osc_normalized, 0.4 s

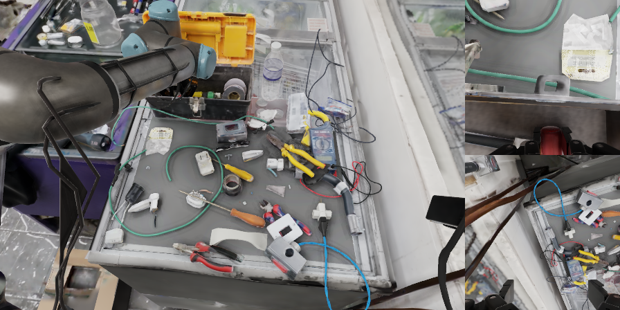R 378 -223 427, 48 1 -88, -1 100 1, 88. L 717 435 37, -8 -3 -100, -42 91 1, 27. Camera 145 -6 768, 51 22 -83, 40 -92 0

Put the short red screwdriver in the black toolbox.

[0.000, 0.000, 0.000, 0.000, 0.000, 0.000, -1.00, -0.003, 0.000, 0.001, 0.000, 0.000, 0.000, 0.05]
